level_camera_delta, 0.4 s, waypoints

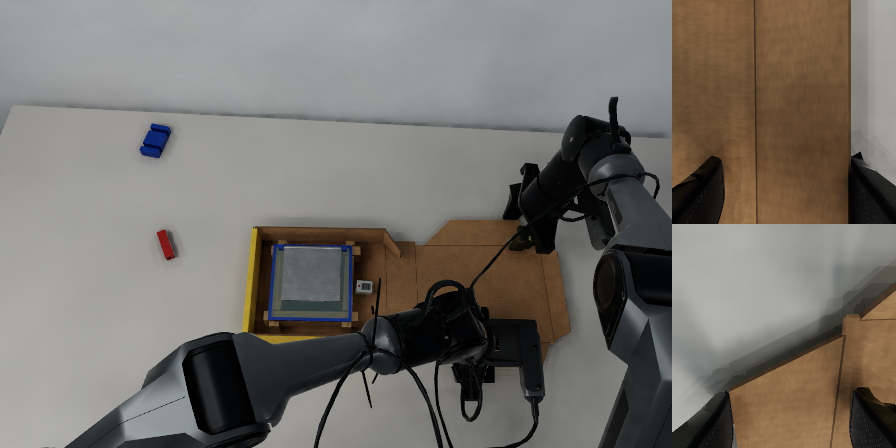R 283 797 397, -17 98 -5, 0 -5 -100, 49. L 201 797 209, 36 92 14, -2 16 -99, 51. Camera 821, 0 89 46, 100 0 0

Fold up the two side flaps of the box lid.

R499495493498501501501 L500497506501500498499
